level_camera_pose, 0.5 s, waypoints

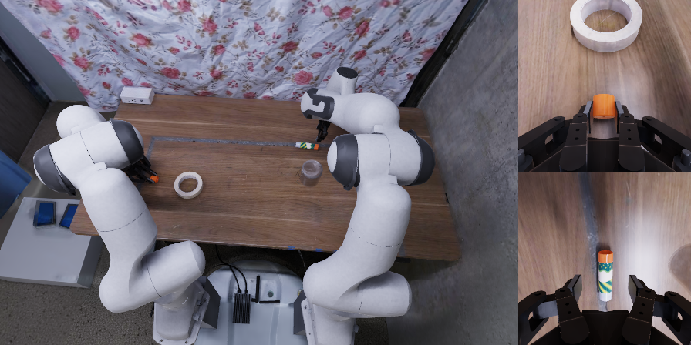R 255 1013 782, -10 99 1, -15 0 -99, 54. L -439 1101 618, 58 81 -10, -16 -1 -99, 24. Camera 1124, 0 86 50, 100 -1 0
R564753445490599501485500401054 L390775404558581490484499401024

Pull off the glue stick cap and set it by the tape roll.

R564753446490599501485500401054 L390775405558581490484500401054
